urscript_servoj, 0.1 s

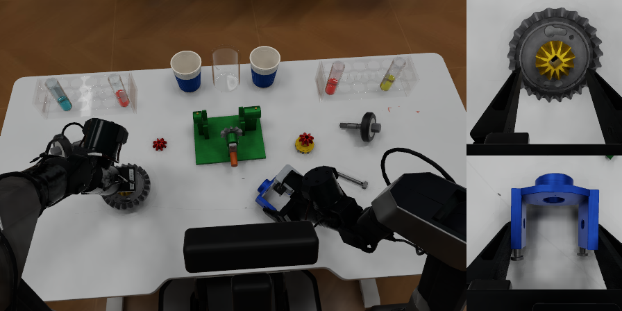R joints 39 108 -23 -44 4 -6, 279 -97 20, 51 52 -68, 71 -70 0, 73. L joints -19 100 -59 27 6 -18, 314 248 78, 34 0 -94, 1 -100 0, 62. Camera -31 16 819, 47 -2 -88, -7 -100 -1
servoj([0.6740, 1.8838, -0.3979, -0.7753, 0.0643, -0.1068]) # right
rq_move(58) # right
servoj([-0.3265, 1.7530, -1.0293, 0.4693, 0.0981, -0.3129]) # left
rq_move(88) # left

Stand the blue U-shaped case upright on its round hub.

servoj([0.6916, 1.8054, -0.4754, -0.6227, 0.0326, -0.1850]) # right
rq_move(167) # right
rq_move(92) # left
